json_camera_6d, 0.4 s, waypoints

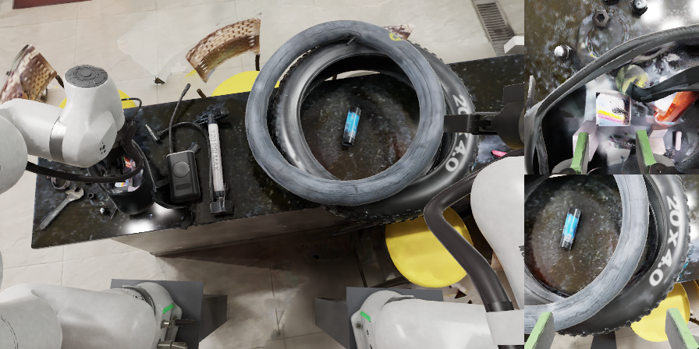R 368 -89 581, 4 -15 99, 100 -1 -4, 91. L -372 -9 881, -19 49 85, -16 -87 46, 44. Camera 923, -2 -32 -95
{"right": {"position": [0.368, -0.089, 0.581], "rotation": [-0.011, -0.989, -0.150, 0.999, -0.005, -0.039], "gripper": 0.091}, "left": {"position": [-0.372, -0.009, 0.881], "rotation": [-0.969, 0.053, -0.243, -0.163, -0.872, 0.462], "gripper": 0.044}}

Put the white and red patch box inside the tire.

{"right": {"position": [0.368, -0.089, 0.580], "rotation": [-0.011, -0.989, -0.150, 0.999, -0.005, -0.039], "gripper": 0.091}, "left": {"position": [-0.386, 0.018, 0.931], "rotation": [-0.967, 0.055, -0.247, -0.168, -0.869, 0.466], "gripper": 0.044}}
